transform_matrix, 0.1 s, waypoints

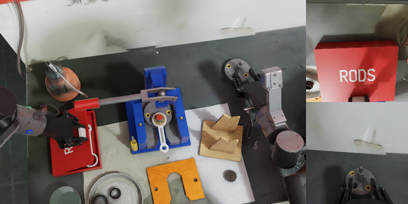R 545 -295 50, 93 7 -37, 7 -100 0, 36. L 435 163 88, 2 -51 -86, 100 2 1, 26. Camera 170 21 918, 36 -6 -93, -15 -99 0
right matrix: 0.370 0.073 0.926 0.545 0.026 -0.997 0.068 -0.295 0.929 -0.001 -0.371 0.050; gripper: 0.036
left matrix: -0.014 1.000 0.017 0.435 0.858 0.021 -0.514 0.163 -0.514 0.008 -0.858 0.088; gripper: 0.026

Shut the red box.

right matrix: 0.373 0.073 0.925 0.545 0.028 -0.997 0.067 -0.295 0.927 0.001 -0.374 0.050; gripper: 0.035
left matrix: -0.017 1.000 0.017 0.432 0.834 0.024 -0.551 0.152 -0.552 0.005 -0.834 0.070; gripper: 0.022
